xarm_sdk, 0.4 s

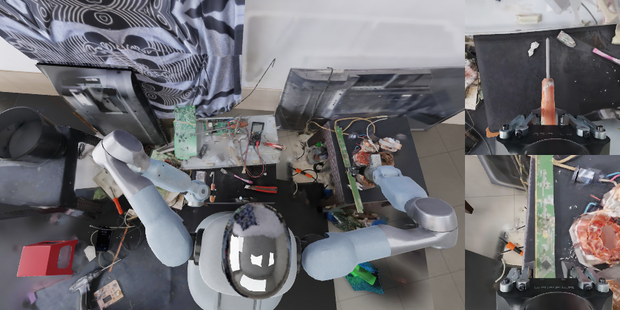R 432 -572 54, 36 7 -93, 22 -97 1, 42. L 237 163 61, 14 -15 -98, 0 -99 15, 22. Camera 43 49 1340, 31 2 -95, 7 -100 0
right.set_servo_cartesian([432.2, -571.6, 53.6, 179.2, -21.7, 13.2])
right.set_gripper_position(343)
left.set_servo_cartesian([236.6, 162.6, 60.8, 171.5, -8.0, 1.0])
left.set_gripper_position(177)

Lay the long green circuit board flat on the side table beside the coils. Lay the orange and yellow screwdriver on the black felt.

right.set_servo_cartesian([430.7, -573.2, 41.9, 179.0, -21.5, 13.2])
right.set_gripper_position(247)
left.set_servo_cartesian([235.6, 163.5, 49.8, 171.5, -7.9, 1.0])
left.set_gripper_position(0)
